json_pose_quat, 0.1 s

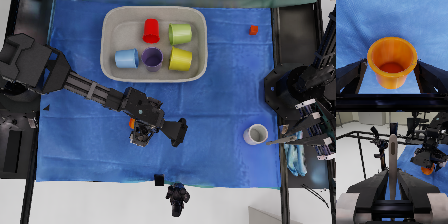R -191 -334 244, -33 94 0, 94 33 1, 11. L -124 63 28, 9 27 -96, -96 30 -1, 66. Camera -270 -28 896, 21 0 -98, 2 -100 0
{"right": {"position": [-0.191, -0.334, 0.244], "rotation": [0.574, -0.409, -0.579, -0.410], "gripper": 0.011}, "left": {"position": [-0.124, 0.063, 0.028], "rotation": [0.119, -0.587, 0.796, 0.083], "gripper": 0.066}}

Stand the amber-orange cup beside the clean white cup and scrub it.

{"right": {"position": [-0.191, -0.333, 0.244], "gripper": 0.000}, "left": {"position": [-0.127, 0.063, 0.026], "rotation": [0.120, -0.586, 0.797, 0.085], "gripper": 0.067}}
